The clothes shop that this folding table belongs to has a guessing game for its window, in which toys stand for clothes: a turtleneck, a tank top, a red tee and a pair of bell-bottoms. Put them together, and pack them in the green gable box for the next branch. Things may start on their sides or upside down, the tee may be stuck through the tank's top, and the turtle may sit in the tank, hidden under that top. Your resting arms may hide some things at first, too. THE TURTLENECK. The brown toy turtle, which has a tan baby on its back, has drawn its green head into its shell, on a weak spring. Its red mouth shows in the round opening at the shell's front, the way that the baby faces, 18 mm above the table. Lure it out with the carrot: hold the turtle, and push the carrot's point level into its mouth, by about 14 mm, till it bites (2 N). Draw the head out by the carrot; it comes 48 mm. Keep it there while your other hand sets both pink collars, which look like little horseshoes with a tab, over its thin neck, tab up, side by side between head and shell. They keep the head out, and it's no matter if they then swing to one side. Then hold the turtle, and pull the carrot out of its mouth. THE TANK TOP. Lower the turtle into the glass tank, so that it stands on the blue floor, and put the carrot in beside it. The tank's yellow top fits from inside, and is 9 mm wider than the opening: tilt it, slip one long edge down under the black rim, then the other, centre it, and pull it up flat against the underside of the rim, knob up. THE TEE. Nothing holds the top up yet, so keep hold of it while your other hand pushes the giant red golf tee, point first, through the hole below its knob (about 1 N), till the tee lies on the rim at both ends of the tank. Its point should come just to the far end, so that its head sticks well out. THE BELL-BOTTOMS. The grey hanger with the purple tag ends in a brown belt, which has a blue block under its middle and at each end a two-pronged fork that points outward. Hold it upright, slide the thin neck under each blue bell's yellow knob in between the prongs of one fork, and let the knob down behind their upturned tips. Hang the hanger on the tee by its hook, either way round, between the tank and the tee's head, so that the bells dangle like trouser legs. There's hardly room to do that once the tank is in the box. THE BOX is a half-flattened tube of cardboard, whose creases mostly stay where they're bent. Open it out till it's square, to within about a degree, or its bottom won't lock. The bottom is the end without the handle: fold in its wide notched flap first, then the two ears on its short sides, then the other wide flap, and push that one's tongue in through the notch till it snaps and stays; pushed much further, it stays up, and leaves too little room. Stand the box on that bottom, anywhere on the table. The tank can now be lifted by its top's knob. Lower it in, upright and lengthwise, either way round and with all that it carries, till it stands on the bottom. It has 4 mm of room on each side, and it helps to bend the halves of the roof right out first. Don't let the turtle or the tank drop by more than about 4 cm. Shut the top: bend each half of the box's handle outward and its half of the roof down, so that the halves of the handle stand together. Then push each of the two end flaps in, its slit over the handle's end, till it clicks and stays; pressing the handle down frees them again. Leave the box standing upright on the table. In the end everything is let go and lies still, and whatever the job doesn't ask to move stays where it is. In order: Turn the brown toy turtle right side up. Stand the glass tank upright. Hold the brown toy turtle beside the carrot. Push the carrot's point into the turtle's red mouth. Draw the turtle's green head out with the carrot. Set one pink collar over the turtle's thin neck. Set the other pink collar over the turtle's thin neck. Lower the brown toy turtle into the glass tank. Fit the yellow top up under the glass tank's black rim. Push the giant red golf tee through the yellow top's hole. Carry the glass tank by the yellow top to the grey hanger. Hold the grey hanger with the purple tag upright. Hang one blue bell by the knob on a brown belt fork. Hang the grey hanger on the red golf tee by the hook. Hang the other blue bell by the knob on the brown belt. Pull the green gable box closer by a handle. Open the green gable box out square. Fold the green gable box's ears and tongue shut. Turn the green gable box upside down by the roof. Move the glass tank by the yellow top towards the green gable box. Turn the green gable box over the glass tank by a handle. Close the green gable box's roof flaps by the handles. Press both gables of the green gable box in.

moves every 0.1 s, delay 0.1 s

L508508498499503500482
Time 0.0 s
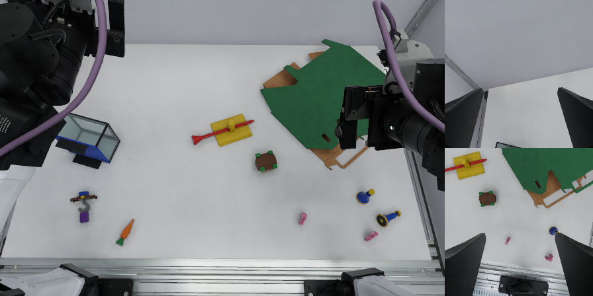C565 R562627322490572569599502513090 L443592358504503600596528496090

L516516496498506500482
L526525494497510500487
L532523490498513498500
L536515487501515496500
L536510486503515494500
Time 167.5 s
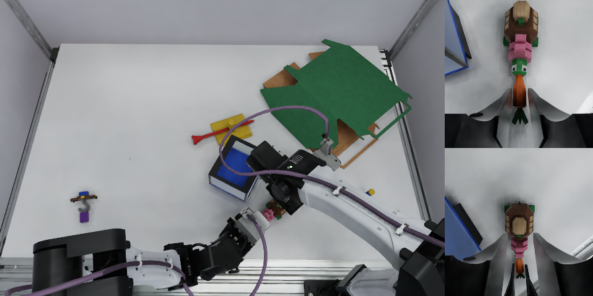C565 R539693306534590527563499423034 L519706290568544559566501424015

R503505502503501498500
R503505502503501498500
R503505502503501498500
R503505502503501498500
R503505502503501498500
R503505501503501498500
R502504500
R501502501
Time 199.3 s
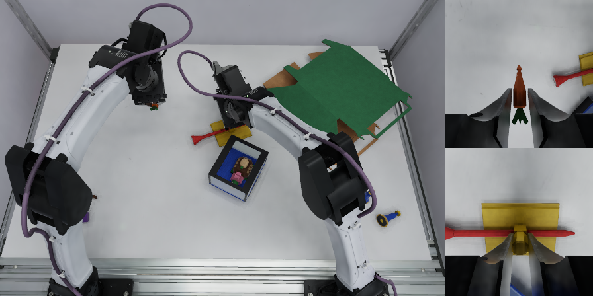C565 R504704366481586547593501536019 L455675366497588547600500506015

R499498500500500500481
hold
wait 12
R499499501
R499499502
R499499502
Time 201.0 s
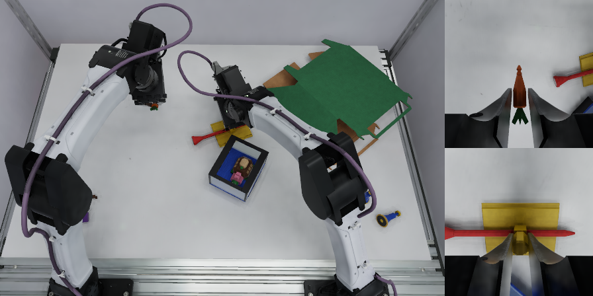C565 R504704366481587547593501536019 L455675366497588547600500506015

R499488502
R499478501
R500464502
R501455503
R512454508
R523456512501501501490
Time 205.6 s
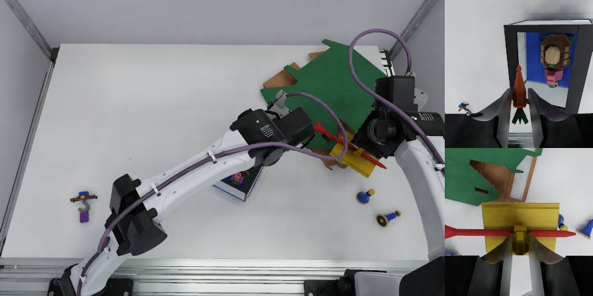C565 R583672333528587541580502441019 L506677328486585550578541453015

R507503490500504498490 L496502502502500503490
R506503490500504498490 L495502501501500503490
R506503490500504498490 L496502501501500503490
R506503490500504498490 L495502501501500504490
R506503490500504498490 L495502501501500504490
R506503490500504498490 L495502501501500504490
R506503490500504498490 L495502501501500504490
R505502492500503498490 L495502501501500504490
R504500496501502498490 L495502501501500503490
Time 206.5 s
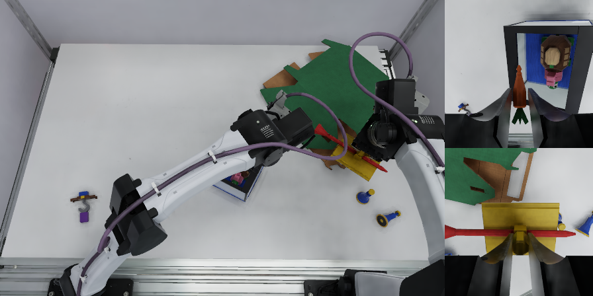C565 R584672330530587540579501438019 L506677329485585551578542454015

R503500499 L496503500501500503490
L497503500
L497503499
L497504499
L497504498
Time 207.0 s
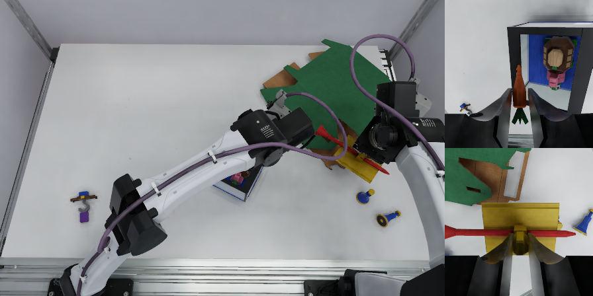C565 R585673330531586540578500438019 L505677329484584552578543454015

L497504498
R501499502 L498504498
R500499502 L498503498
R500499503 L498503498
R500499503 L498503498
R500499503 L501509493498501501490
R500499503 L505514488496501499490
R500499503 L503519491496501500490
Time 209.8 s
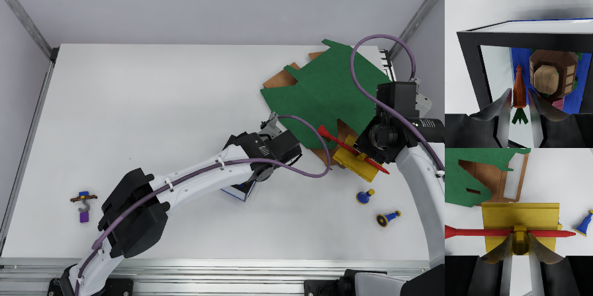C565 R585673330531586540578501438019 L503697328482584551576544452015

hold
hold
hold
hold
hold
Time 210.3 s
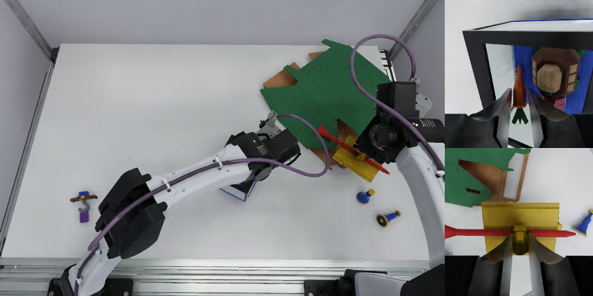C565 R585673330531586540578501438019 L503697329484584551576544453015

L500502498
L500502498
L500501499
hold
hold
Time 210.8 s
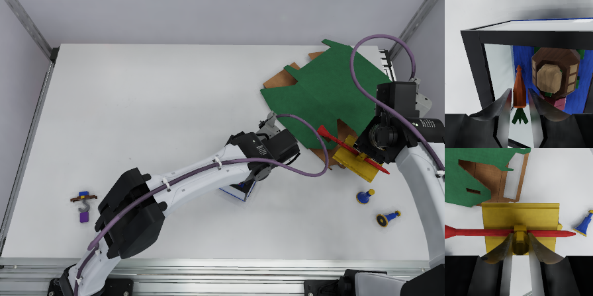C565 R585673330531586540578501438019 L503697328484585551576543452015

hold
L501500500500500500514
L501500500500500500509
L501500500500500500508
hold
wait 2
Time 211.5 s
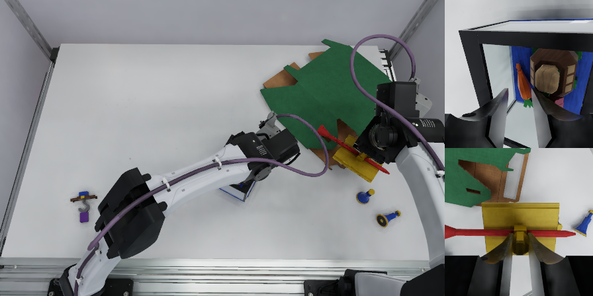C565 R585673330531586540578501438019 L503697328484585550577543452024

hold
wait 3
R494499500500496500490 L501493499
R488499500500492500490 L502487499
R477499500500485500490 L503480498
R467499500500479500490 L504476498
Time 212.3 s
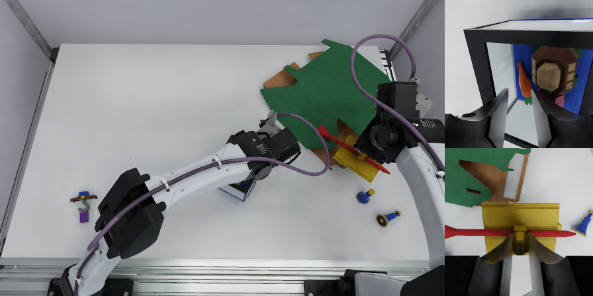C565 R584672330531585542580500440019 L504694329485585551577543452024

R458500499499473500490 L503472496
R455501499498471501490 L502468494
R455502499498470501490 L501466490499500503500
R455502499498470501490 L500469487499500503500
R455502499499469501490 L496484481502501499516
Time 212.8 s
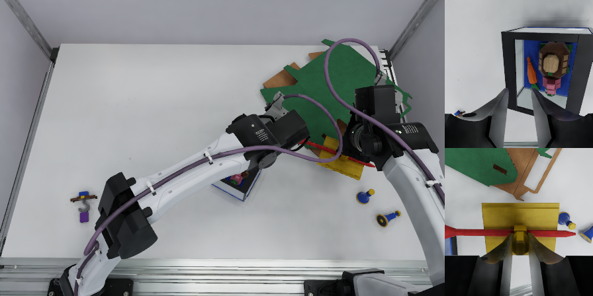C565 R570671330518585549594499466019 L507676329490584554579539453024

R454501498499469501490 L493496477505501493516
R454501498499469501490 L490501475508502487512
R454501498499469501490 L499487481514502477500
R454500499499469501490 L511477489518502470500
R454500500500468501490 L515478492519502468500
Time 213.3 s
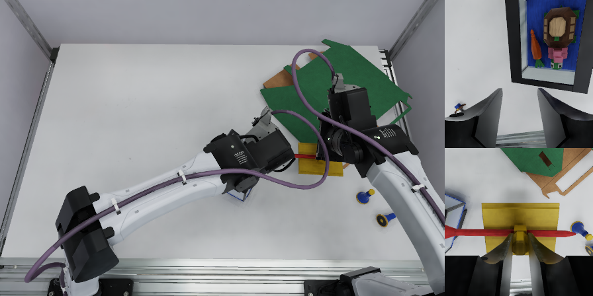C565 R556671328501586551600499500019 L498674318499581558581535452039

R452499501500468501490 L515485491518502470500
R451499502500468502490 L514489490517502471500
R450498503499468502490 L514488490517502471500
R450496505500468502490 L514484490518502470500
R449492506501468502490 L513481490517502470500
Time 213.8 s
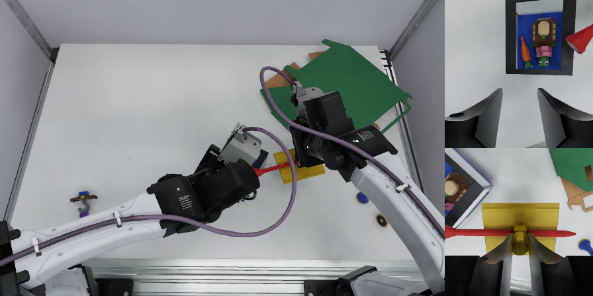C565 R542672327485587547594498533019 L496671311524566571586519453039

R449492504501468502490 L512480490517502470500
R448493503501468503490 L512481493515502474500
R448494502500468503490 L512484495513501478500
R449495501499468503490 L513487499509501485500
R451495501499469502490 L512492501506500490500
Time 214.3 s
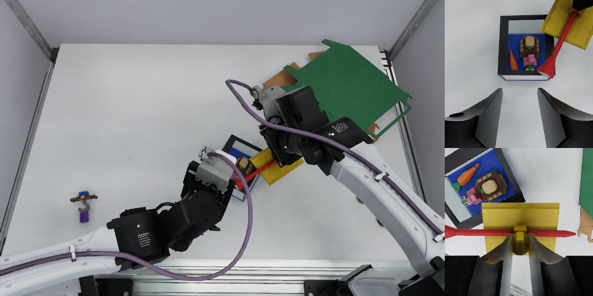C565 R527671328470586541578498562019 L496666307541546579588504453039

R461496499499475502490 L510495502504500494500
R467497495498478502490 L508499501503500496500
R472498493497480502490 L506502499502501497500
R472497494497482502490 L506503499
R473498494497483502490 L505504499
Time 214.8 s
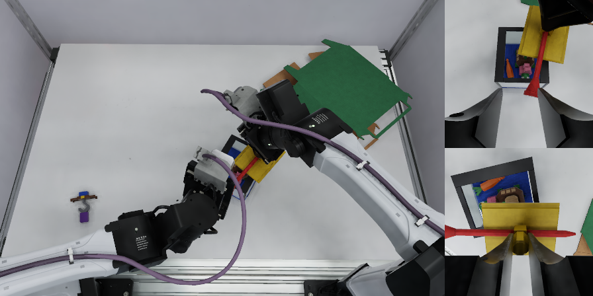C565 R518670329462586534563497578019 L497664307542542580588501453039

R476499493497485501490 L506503499
R478500493497486501490 L506503498
R479499494497487501490 L505503498
R479499494496487502490 L505503498
R479499494496488502490 L505503498
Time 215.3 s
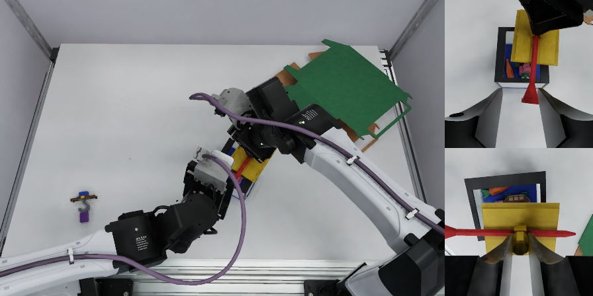C565 R513669329459586530554496584019 L497664308542542581588501453039

R482500493496490502490 L505503498
R484500492496491502490 L505503498
R487500492496493502490 L505503499
R487500493496493502490 L504501500
R488499494496494502490 L504501500
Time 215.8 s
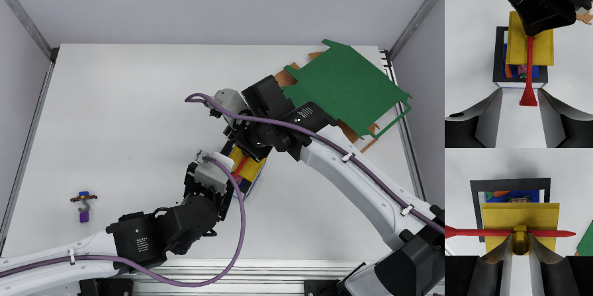C565 R512670328458586529551497586019 L498665307543541580588501453039

R488499494496494502490 L503502500
R488499494497494502490 L502502500
R488500494497494502490 L502503500
R488500494496494502490 L502503500
R488500494496495502490 L502503500
R488500494496495502490 L502503500
R488500494496495502490 L502503500
R488500494496495502490 L502503500
R485500493496493503490 L502503500
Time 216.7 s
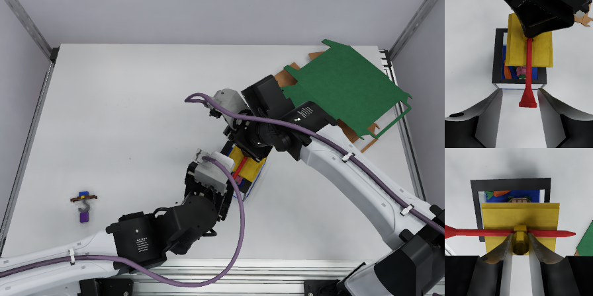C565 R512669328457586528550497586019 L498664307543540581588500453039

R483500492495493503490 L502503500
R486500492496493503490 L501503500
R494500495498497501490 L501503500
R500500498 L501503500
R503500499500500500490 L501503500
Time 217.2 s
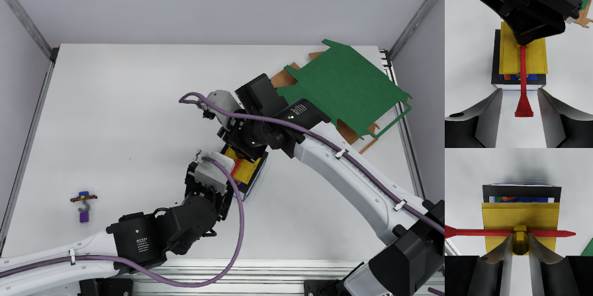C565 R508669327454586523546501589019 L499664307544540581588500452039

R503500499 L501503500
R503500499 L501503500
R503500499 L501503500
R502500499 L501503500
R502500499 L500502499
R502500498 L500501499
R502500498
R501500498
R501500498
R501500498
R502500498
R502500498
R501500498
R501500498 L502507505500498501500
R501500498 L505515509500498502500
R502500498 L505514509
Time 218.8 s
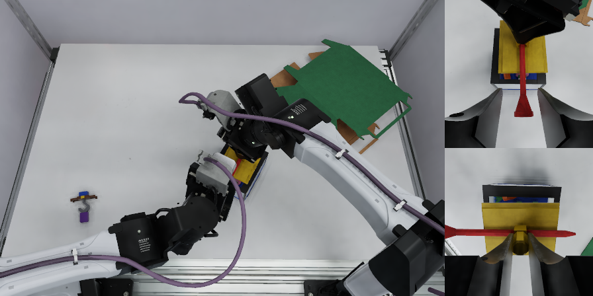C565 R508669327454586523546500589019 L500666307543541581588501453039

R501500498 L505514509
R501500498 L506509509501498499500
R501500498 L507508509501499497500
R501500498 L507511509
R501500498 L504508507
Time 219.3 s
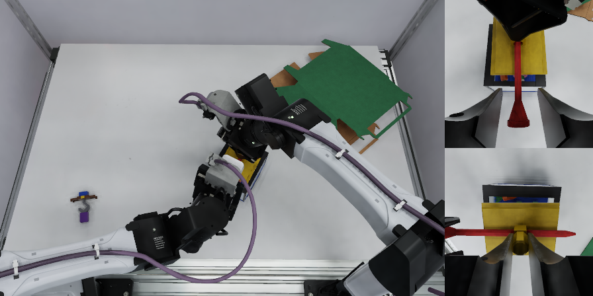C565 R508669327454586523546500589019 L502673309542542581588503453039

R501500498 L504505507500500498500
R501500498 L504504506
R501500498 L504506506499501498500
R501500498 L502503504500501498500
R502500498 L500498503501500498500
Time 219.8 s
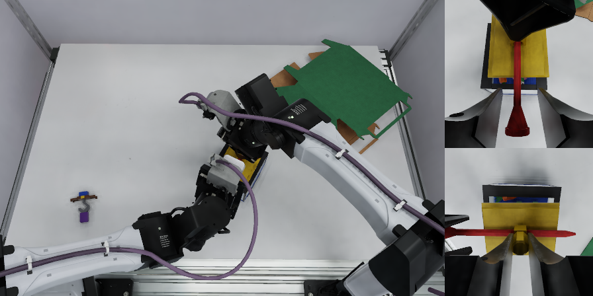C565 R508669327454586523546500589019 L503675310542541581589502454039

R502500498 L500496503
L501495503
L500495503
L500496503
L500496503
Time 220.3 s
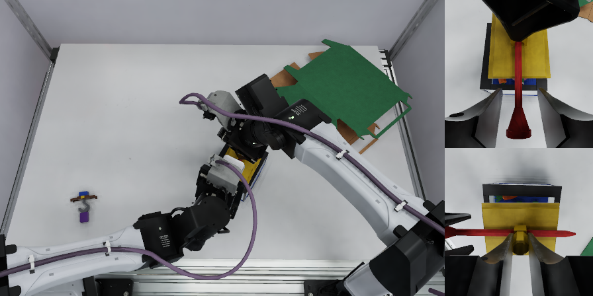C565 R508670327455586523546500589019 L503675310542540581588501453039

L500496502
L500496502
L500496503
L499496503
L499497503
L500496502
L500496503
L499496503
L499497503
L500497502
L500497502
L499497502
L499497503
L499497503
L499497503
L499497503
L499497503
L499497502
L499497502
L499497502
L499497502
L499497502
L499497502
L500497502
L500497501
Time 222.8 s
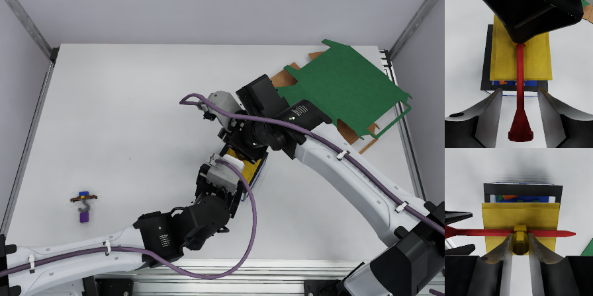C565 R508669327454586523546501589019 L503674311542540582589501454039

L501497500
L501497499
L501498499
L501498499500501499460
L501497499500501499460
L501498499500501499474
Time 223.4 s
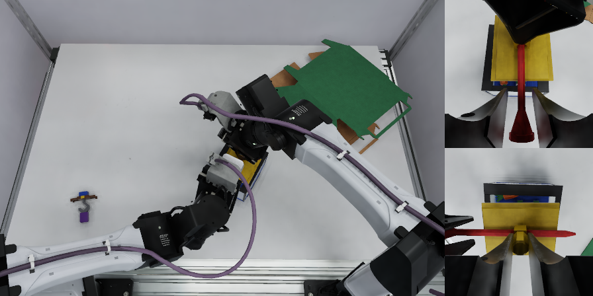C565 R508669326454586523545501589019 L503674311542540581588501453009

L500498500500500499492
L500498500500500499492
L500498500500500499492
L500498500
L500498500
L500498500
L500498500
L500498500
L500498500
L500498500
L500498500
L500498500
L500498500
L500498500
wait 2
L496497494
L491496489500498500492
L489496485
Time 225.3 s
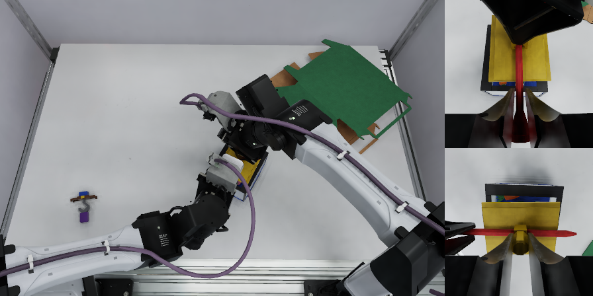C565 R508669326453585522545501590019 L502674310543540581588500453009

R502501502 L487497484
R503502503 L488499484501497500492
R503502503 L489499485501497500492
R502502503 L489499485501497500492
R502502503 L489499486501497500492
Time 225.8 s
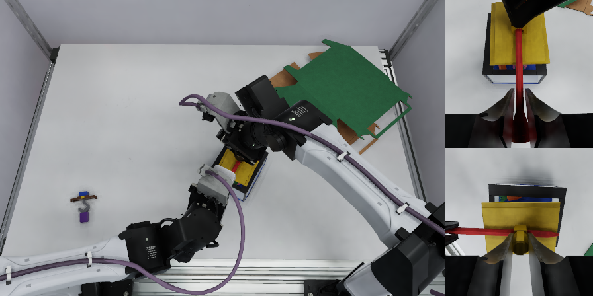C565 R508669325453585522544502590019 L498674303544541580588500452009

R502502504 L489499485501497500492
R502502504 L489499485502496500492
R502502504 L489499485502496500492
R501502504 L489499485502496500492
R501501504 L489499486501496500492
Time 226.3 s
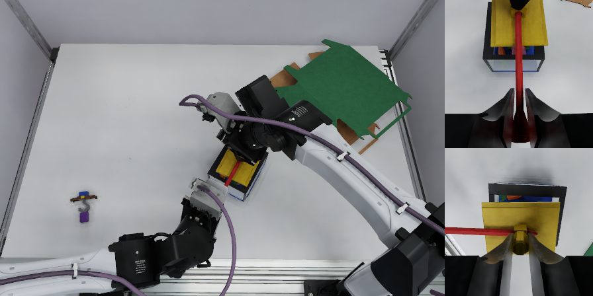C565 R508669325453586522545502590019 L495674297544540580588500452009

R501501504 L489499486501497500492
R501501504 L488499486501496500492
R500501504 L488500485502496500492
R499501503 L486500481502496501492
R498501502 L483502477501497502492
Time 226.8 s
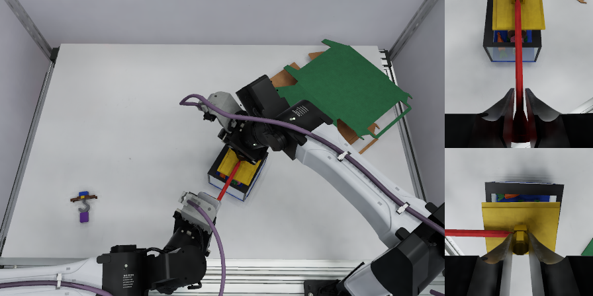C565 R509669326455586523546500589019 L493671289546537581588496452009

R497501501 L479504473500497504492
R497501501 L478504471500497504492
R496501500 L476506471501496505492
R496501500 L476505473501496506492
R496501500 L480503484502495505492
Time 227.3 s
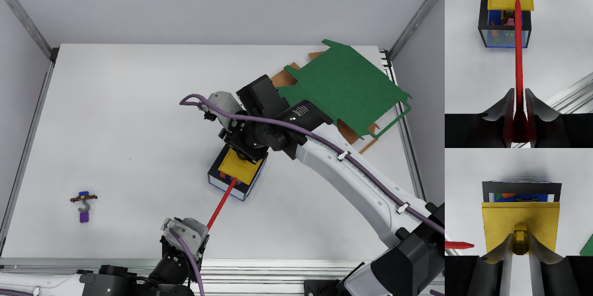C565 R509669326455586524546500589019 L488671277548538579586495450009

R496501500 L484507493502495505492
R496501500 L487513499503495505492
R496501500 L490517499504496506492
R496501500 L491520498504498507492
R496501500 L491520500505498509492
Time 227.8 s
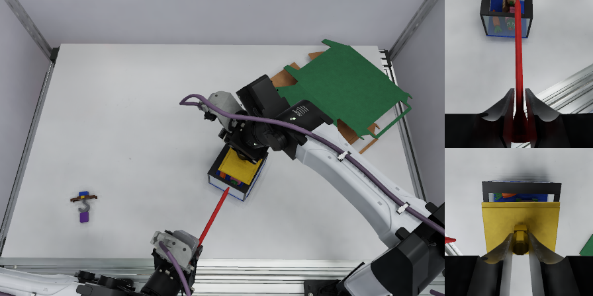C565 R509669326455586524546500589019 L486673274547539580588492453009

R496501500 L491519501505498508492
R496501500 L493516502505498507492
R497501501 L493518502504499507492
R497501501 L495517502504499507492
R498501501 L496515501504499506492
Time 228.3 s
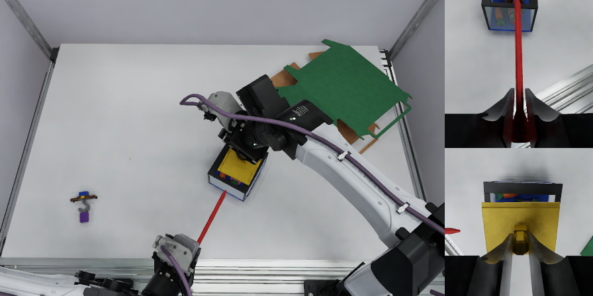C565 R509669326455586523546500589019 L485677274545539580588495453009

R498501502 L496511501504499505492
R498501502 L495508501504500505492
R498501502 L495506501504500505492
R498501502 L496505501504500505492
R498500502 L496504501503500505492
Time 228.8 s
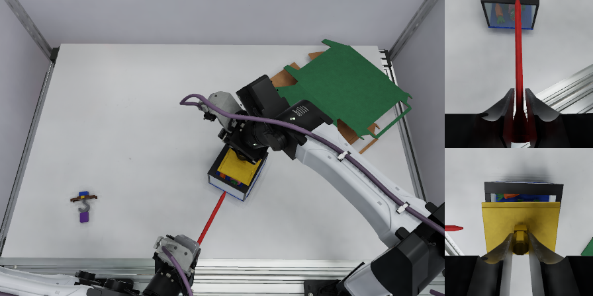C565 R509669326455586523546501589019 L485679274545539580588495453009

R498500502 L495504501504500505492
L495505501504500505492
R499498501 L495505501504500505492
R499498501 L495505501504500505492
R499498501 L495505502504500506492
R499498501 L495505502504499506492
R499498501 L495505501504500506492
L495505501504500506492
R499498501 L495505502504500506492
L495505501504500506492
R498500501500500495490 L495505501504500506492
R497501501500500491490 L495505501504500506492
R497501502500501483490 L495505502504499506492
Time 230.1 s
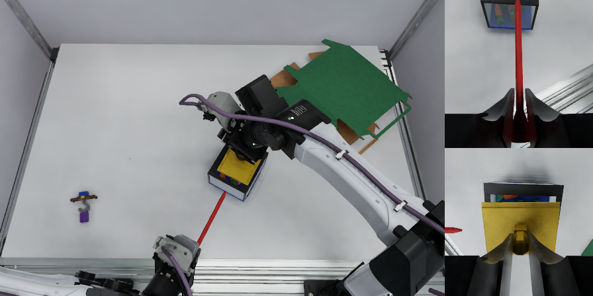C565 R508671327456587522546501589019 L485678274545539580588495453009

R499500501501501477490 L495505501504499506492
R503499499501501472490 L495505502504499506492
R509500498501502469490 L495505502503500505492
R515500497500503471490 L496504502503500505492
R518500496500504473490 L496504502503499505492
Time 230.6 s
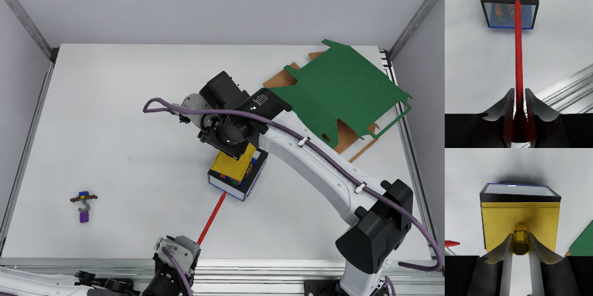C565 R502672329479595522541488591019 L485679274545539580588496453009

R520497494500504481490 L496504502503499505492
R520494495501504487490 L496504502503499505492
R518493495501503491490 L496504502503499505492
R515492496501503493490 L496503502503499505492
R513492497501503494490 L496503502503500504492
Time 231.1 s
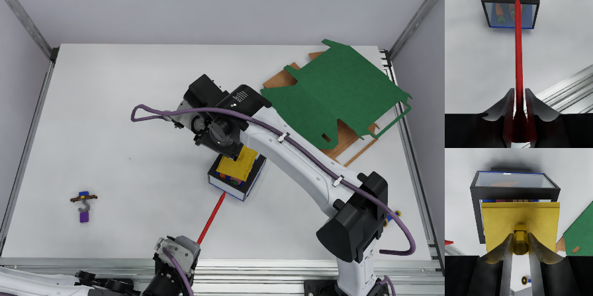C565 R504673329488597522540484590019 L484679274544539581588497453009

R512492497501503495490 L497501501502500503492
R511491497502502495490 L497501501502500503492
R510491498502502495490 L497501501502500502492
R510491498502502495490 L497501501502500502492
R510491498502502495490 L497501501502500502492
R510491498502502496490 L497501501502500502492
R510491497502502496490 L497501501502500502492
R510491497502502496490 L497501501502500502492
R510491497502502496490 L497501501502500502492
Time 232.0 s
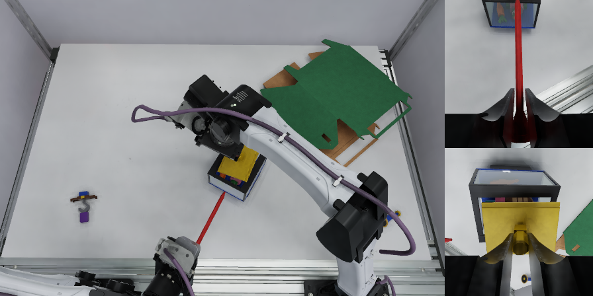C565 R505673329489597522540484590019 L484679274544539581588498453009

R510492497502502496490 L497501501
R510492497502502496490 L498502501
R509492497501502496490 L498502501
R509492497501502496490 L498502501
R508492497501502497490 L498503501
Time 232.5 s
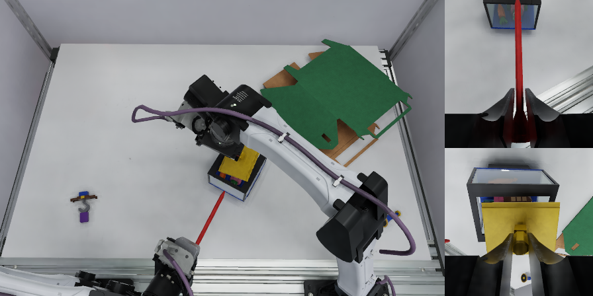C565 R505673329491597522541484590019 L484679274544538581588498453009

R507492497501502497490 L498502501
R506492498501502497490 L498502501
R506492498502501497490 L499502501
R506492498502501497490 L499502501
R506492498502501498490 L499502501
